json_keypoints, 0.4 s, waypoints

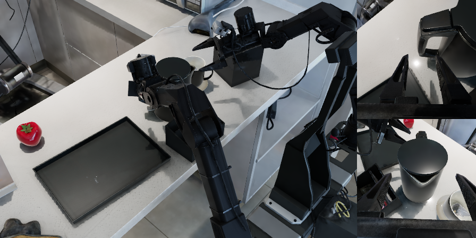R 458 -39 211, 56 76 -34, 80 -60 0, 101. L 535 142 160, 72 -42 -56, -60 -78 -19, 42. Camera -207 745 972, 49 -51 -71, -72 -70 0
{"right": {"points": [390.5, -129.5, 251.4, 409.2, -2.8, 210.8, 506.5, -74.8, 211.1]}, "left": {"points": [448.8, 192.5, 227.3, 516.1, 118.5, 154.2, 553.2, 166.4, 166.0]}}

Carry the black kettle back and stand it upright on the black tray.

{"right": {"points": [402.8, -110.7, 227.1, 422.4, 15.8, 186.2, 519.1, -56.9, 186.8]}, "left": {"points": [487.8, 167.9, 193.4, 555.7, 94.7, 120.4, 591.6, 141.4, 131.5]}}
